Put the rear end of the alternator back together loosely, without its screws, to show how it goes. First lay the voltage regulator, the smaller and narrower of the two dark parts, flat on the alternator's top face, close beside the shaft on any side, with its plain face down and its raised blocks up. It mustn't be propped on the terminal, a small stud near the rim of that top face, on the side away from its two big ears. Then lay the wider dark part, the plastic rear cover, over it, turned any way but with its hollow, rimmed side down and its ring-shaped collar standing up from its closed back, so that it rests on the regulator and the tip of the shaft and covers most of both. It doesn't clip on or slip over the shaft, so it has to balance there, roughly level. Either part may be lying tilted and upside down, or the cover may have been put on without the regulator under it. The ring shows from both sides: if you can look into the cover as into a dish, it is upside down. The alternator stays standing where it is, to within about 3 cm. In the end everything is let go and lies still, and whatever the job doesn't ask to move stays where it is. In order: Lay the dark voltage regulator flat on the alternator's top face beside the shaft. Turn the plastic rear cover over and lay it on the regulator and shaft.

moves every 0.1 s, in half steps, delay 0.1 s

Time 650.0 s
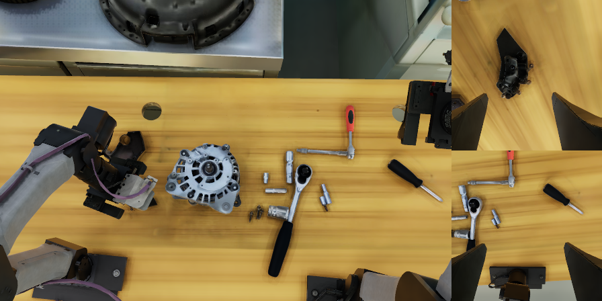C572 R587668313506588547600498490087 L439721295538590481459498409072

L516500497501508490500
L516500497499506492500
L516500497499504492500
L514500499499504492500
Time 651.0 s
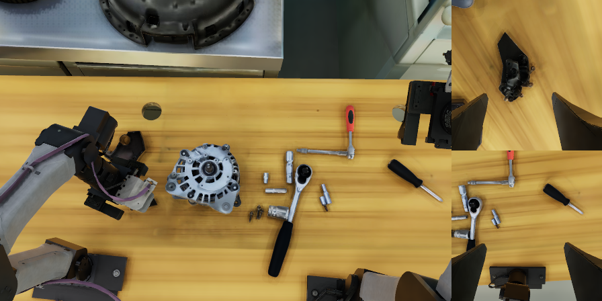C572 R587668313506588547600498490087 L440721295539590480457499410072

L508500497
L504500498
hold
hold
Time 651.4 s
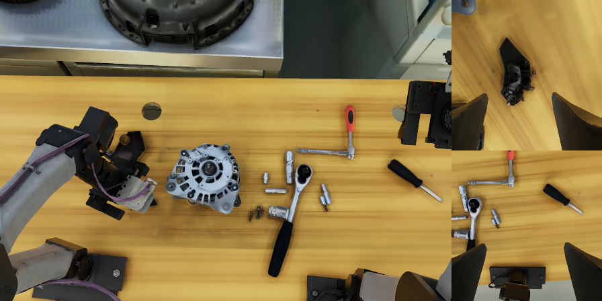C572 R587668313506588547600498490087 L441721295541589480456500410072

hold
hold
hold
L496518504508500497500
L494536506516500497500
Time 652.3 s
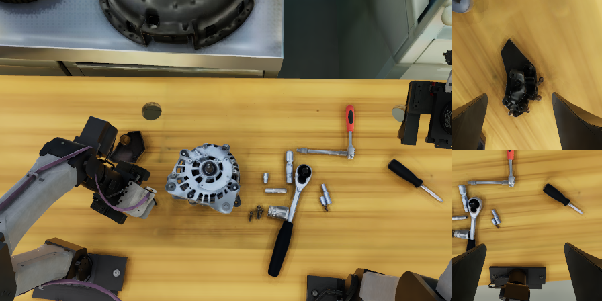C572 R587668313506588547600498490087 L441729295544589486455508411072

L492536499486498505500
L494532498488498505500
L494520500492498505500
L494510500
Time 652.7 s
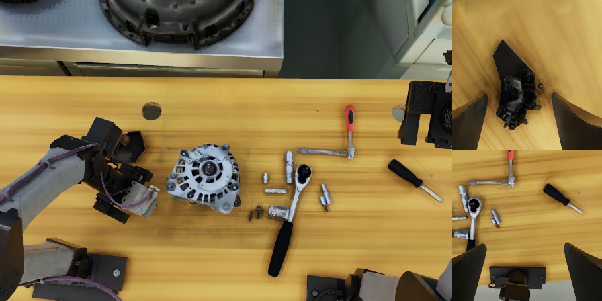C572 R587668313506588547600498490087 L441734295542589480455501411072

L494506500496498502460
L494506500496498502460
L494506498496498504460
L492506501498498504460
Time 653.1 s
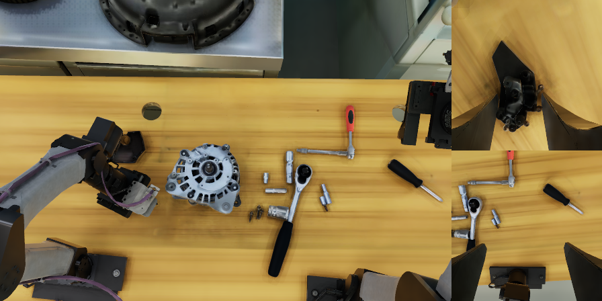C572 R587668313506588547600498490087 L441734295543588480455502411048

L492506501498498504460
L492506499498498504460
L492488499
L492470499
L496440504
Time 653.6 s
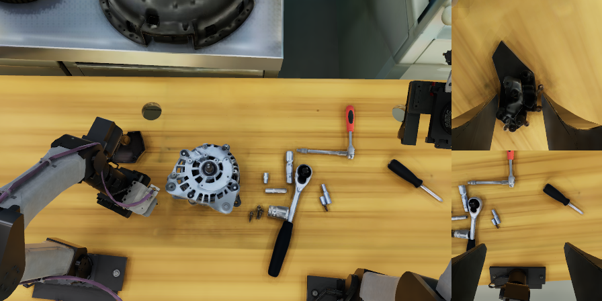C572 R587668313506588547600498490087 L440733293542588476455497411048

L503410520510496501490
L514378531520494497490
L518358527522490496490
L522348522522488494490
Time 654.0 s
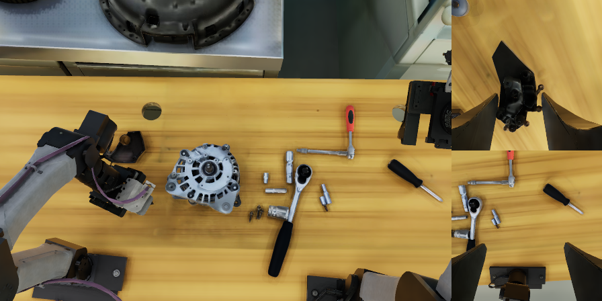C572 R587668313506588547600498490087 L441718294543588481456502410048

L526346520522488494490
L535348515522486494490
L543352513520484495490
L569372507512464501490
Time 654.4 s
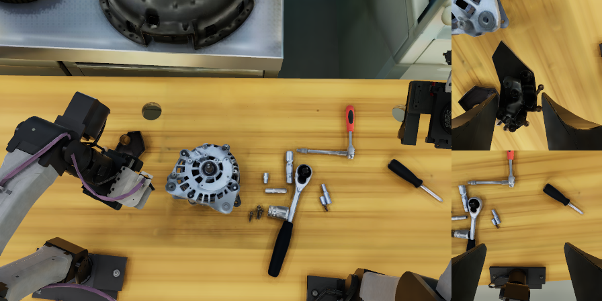C572 R587668313506588547600498490087 L447694296547588492459514410048

L589394505503446510490
L608438502491422509490
L615474509486404503490
L605514506480402496490
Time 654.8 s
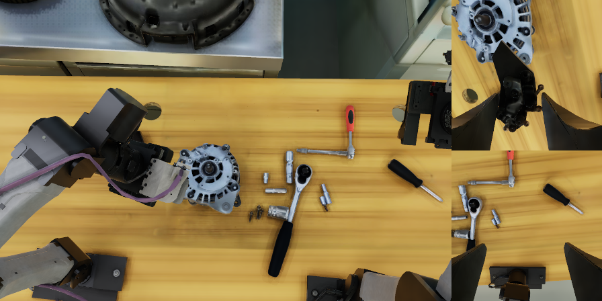C572 R587668313506588547600498490087 L471683294548587504482515403048

L597532509481408487490
L567562507481426487490
L540592501481442491490
L516582503486458497490
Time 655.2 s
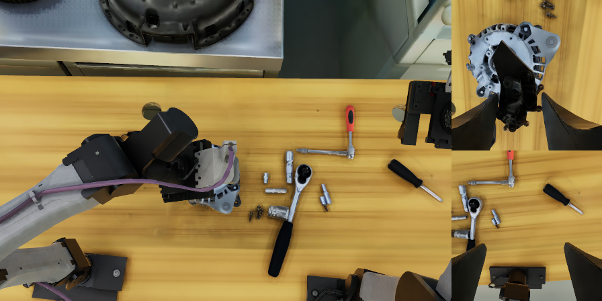C572 R587668313506588547600498490087 L485691294554583513511509401048

L506556502492468499490
L502524506498478500490
L498506506500484500490
L499498510502488500490
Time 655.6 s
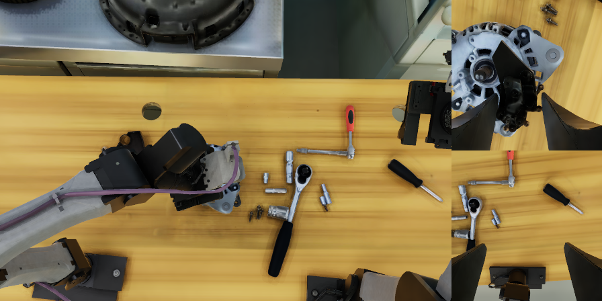C572 R587668313506588547600498490087 L486699293553583514520504402048

L499496510504490502490
L497496510504492502490
L497496510504492502490
L499496510504492502490
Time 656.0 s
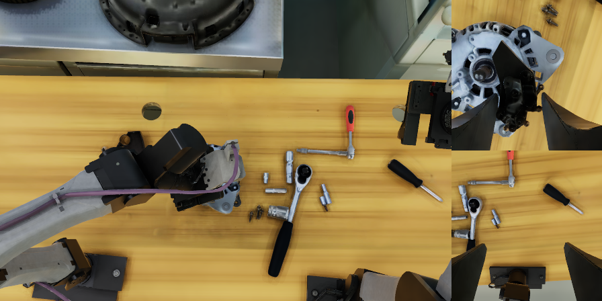C572 R587668313506588547600498490087 L486699293553583515522503402048

L499496510504492502490
L499496510504494502490
L497496510504494502490
L499496510504494502490
L499496510504492502490
L499496510504492502490
L497496510504492502490
L499496510504494502490
L499496510504494502490
L499496510504494502490
L499496510504492502490
L499496510504492502490
L499496508504494502490
L498496506
L500496506
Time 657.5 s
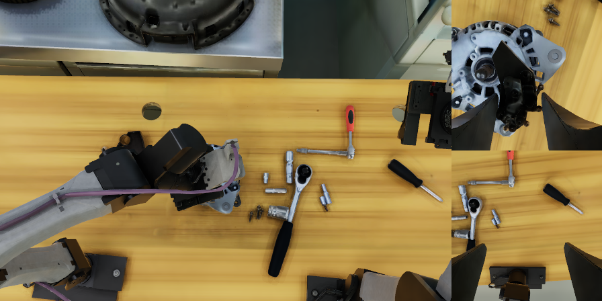C572 R587668313506588547600498490087 L486699293553583516522504403048

L500496506
L500496506
L498496506
L503500510504498500490
L505504514504502500490
L505506514
L501512510500504504490
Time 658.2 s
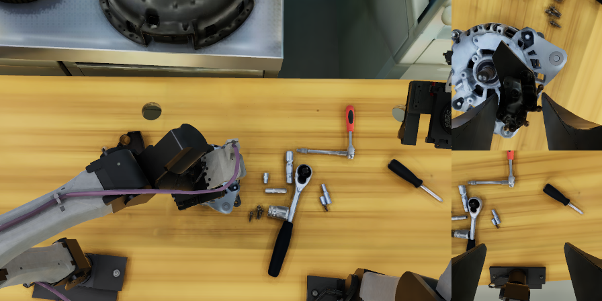C572 R587668313506588547600498490087 L487699294553583516522505403048

L500514506
L500512506498502504490
L500514506
L501516508496500504490
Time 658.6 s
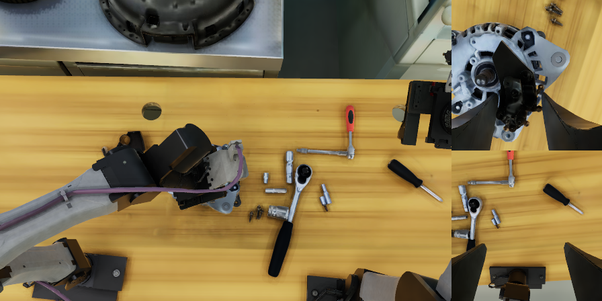C572 R587668313506588547600498490087 L487702294551585515521505402048

L498514506
L498514506496500504490
L497514508496500504490
L497514508
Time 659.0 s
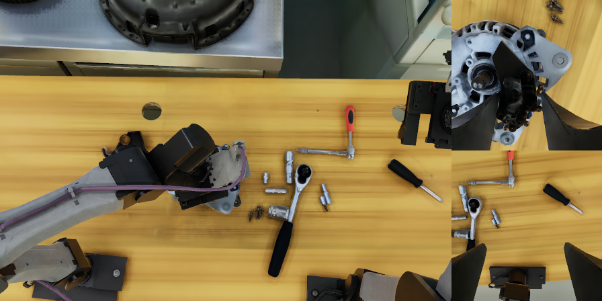C572 R587668313506588547600498490087 L487704294549586514521504402048

L496512506498500504490
L498512504498500504490
L498516504496500504490
L498516504496500506490
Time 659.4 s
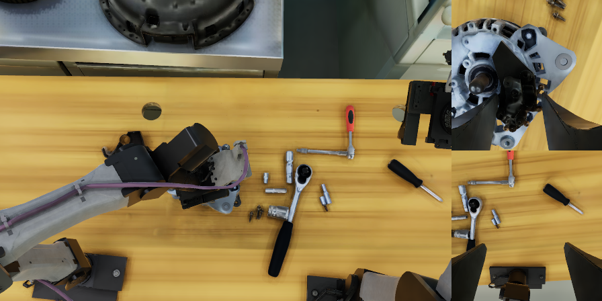C572 R587668313506588547600498490087 L487706295547588512521502402048

L498514504496500504490
L498514504496500504490
L500500500500500500490
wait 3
L498502502500500500514
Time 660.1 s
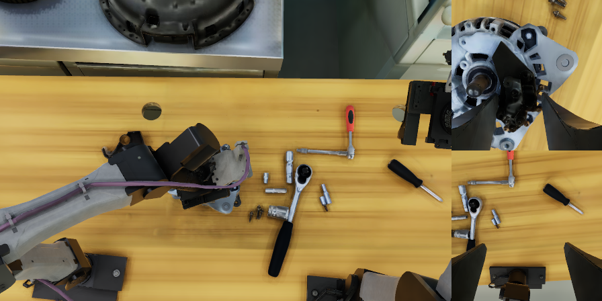C572 R587668313506588547600498490087 L487707295546588512521502402048

L498500502500500500511
L500502500500500500510
hold
hold
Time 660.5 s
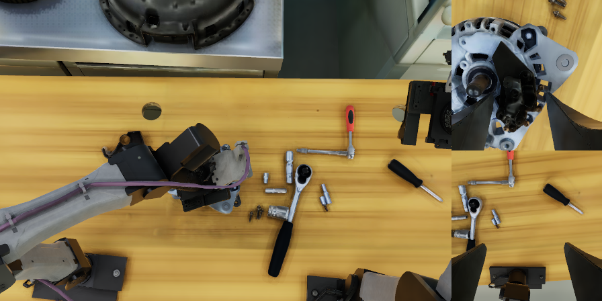C572 R587668313506588547600498490087 L487706295547587512521503402059

hold
L498490500502500498500
L498478500504500494500
L498462500507500489500
L496448498511500485500
L484430503515498483505
L471422508515496483505
L434420527515490491521
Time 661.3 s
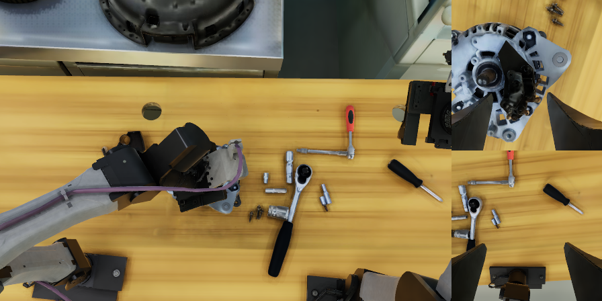C572 R587668313506588547600498490087 L484697295553583518523506403067

L403420547518486499518
L388426562522484500515
L385430571526486500506
L381460567526488504500
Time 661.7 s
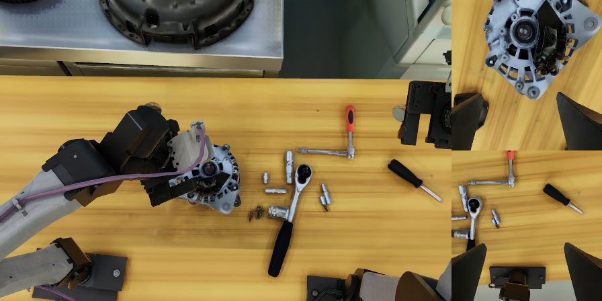C572 R587668313506588547600498490087 L467691303548583529535513407086

L383488565525490506500
L395540550521494508500
L407584539515496509500
L424612528509500509500
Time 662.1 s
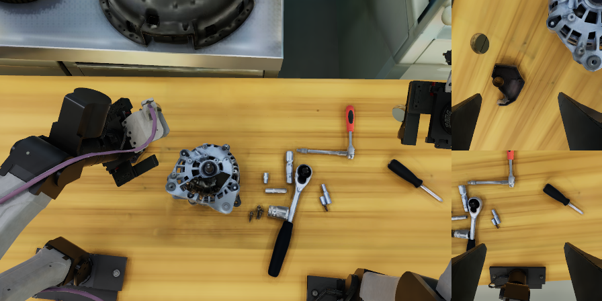C572 R587668313506588547600498490087 L449696314542580544544524414086

L436620523507500510500
L447614516507502508500
L453606512504500506500
L464578507
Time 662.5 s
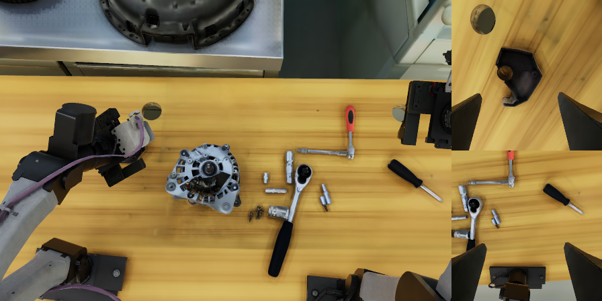C572 R587668313506588547600498490087 L438718318536579549547530417086

L476556502
L490526501
L498510500
hold
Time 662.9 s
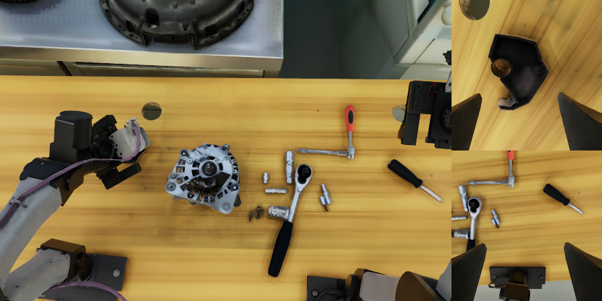C572 R587668313506588547600498490087 L436723319536580549546530416086

hold
hold
hold
hold
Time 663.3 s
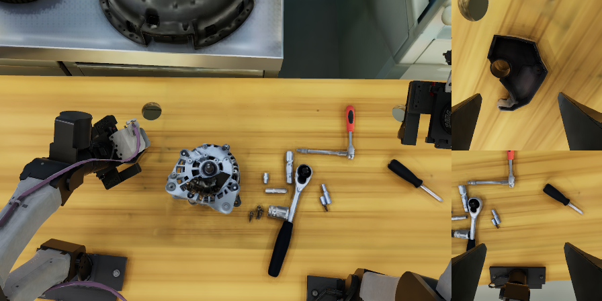C572 R587668313506588547600498490087 L436723319537580548545530416086

hold
hold
hold
L498506502
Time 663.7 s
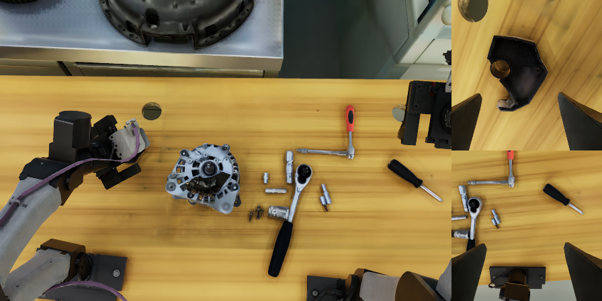C572 R587668313506588547600498490087 L436723319537579548545530416086

L494510504498498502500
L494512502
L494514504496496500500
L494514506
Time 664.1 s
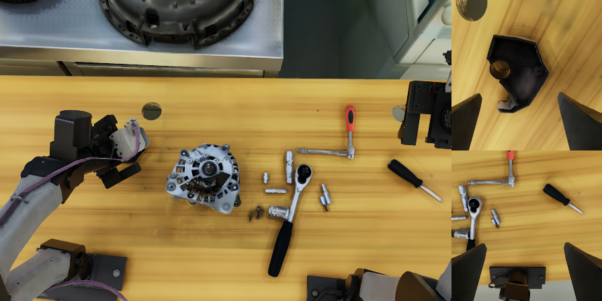C572 R587668313506588547600498490087 L435724320537580548546529416086

L494514504
L496516502496498500500
L498516504
L498516502496500500500
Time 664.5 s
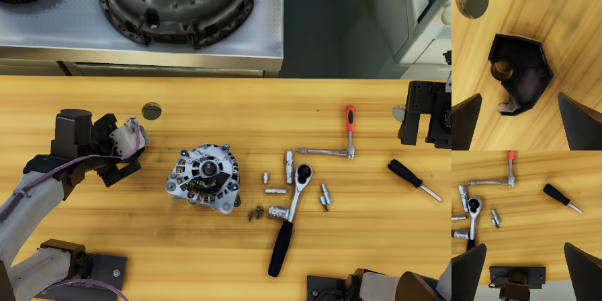C572 R587668313506588547600498490087 L435726321536580547547529416086

L498516502494500500500
L500516502
L502512504
L502512506498500500500
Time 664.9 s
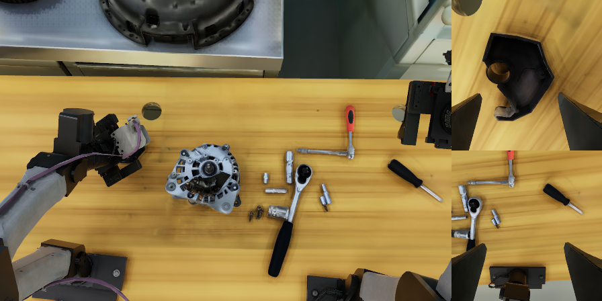C572 R587668313506588547600498490087 L434729322536581546547527416086

L502516504
L502516502494500502500
L502514502
L502514504
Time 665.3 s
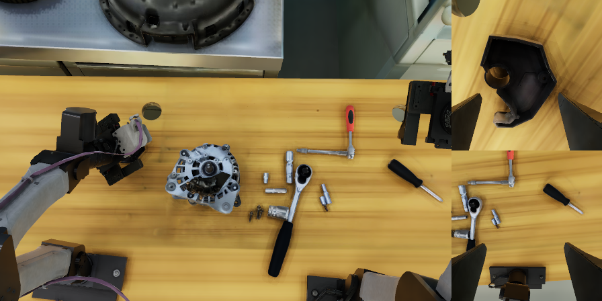C572 R587668313506588547600498490087 L435732322536583544546525415086

L502508506
L502506502
L502504498
L502504498
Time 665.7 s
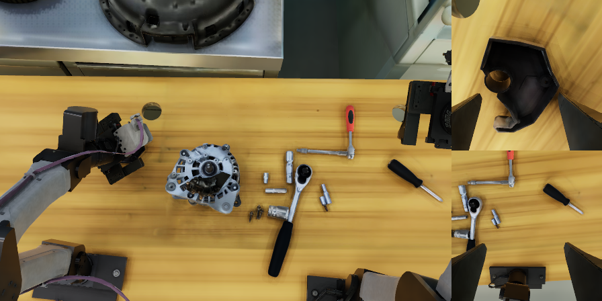C572 R587668313506588547600498490087 L435732323536582544546525415086

L502504496
L502504498
L500504498
L500504498
L500504496
L502504496
L502506496
L500506496
L500504498
L502504496
L502504496
L500504496
L500504496
L502504496
L502504496
L500504496
L500504496
L500504496
L502504496
L502504496
L502504496
L500504496
R486502505504502506500 L500504496496500502460
R473504510511502513500 L500504498496500502460
R437510519522506530500 L500484498496500502460
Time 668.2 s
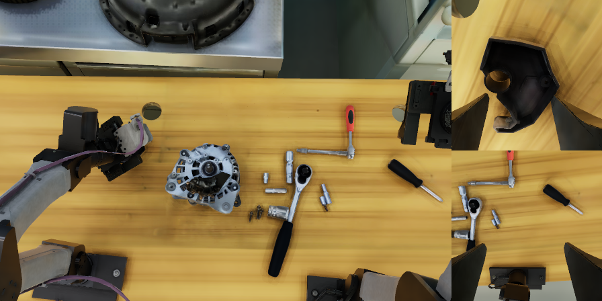C572 R587669315506588548599499489087 L435732323536582544546525415067

R401510521531508546500 L500466498498500502460
R371506522537508561500 L511434507508508495460
R359506523534506574500 L523408518521516488460
R353510521524500582500 L549372534544534477490
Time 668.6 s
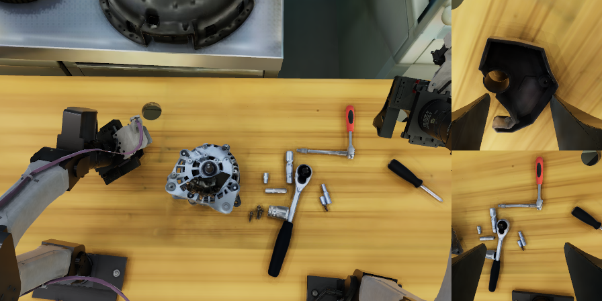C572 R572671322490574566597523489087 L435729320537584540544522413067

R351514519517496587500 L567354537558550470490
R349514517509488588500 L576350530564560467490
R350512511503484588500 L580348530570566469490
R352510509494476587500 L582354526574566470490
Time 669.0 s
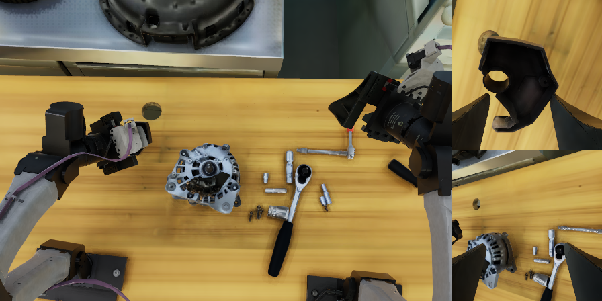C572 R550674331461554575581559500087 L443712325560563550528542414067

R354512503488470583500 L582360520576568472490
R356514505480464580500 L579378510574566476490
R360528504470458576500 L576394502573566479490
R364532504463454569500 L574418496571566483490
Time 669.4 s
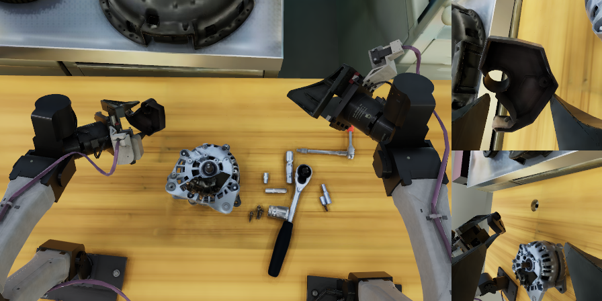C572 R527674337433530568552584514087 L454694332582531547510574433067

R366530500459448565500 L573442490567564485490
R370528500456444557500 L571460487565564487490
R374530499454440550500 L569472485561562489490
R390516500457444539500 L569478481560560492490
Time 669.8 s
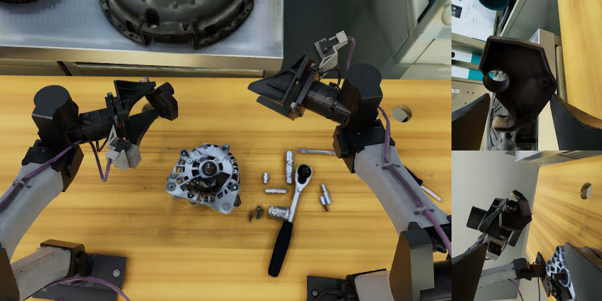C572 R505680341411514544520597511087 L464686337596508528502595467067

R406494499466450533500 L565474483560556494490
R433484495476460524500 L551472486548544494490
R451484494479468516500 L538466493538534495490
R473486490485478509500 L524468494524522496490
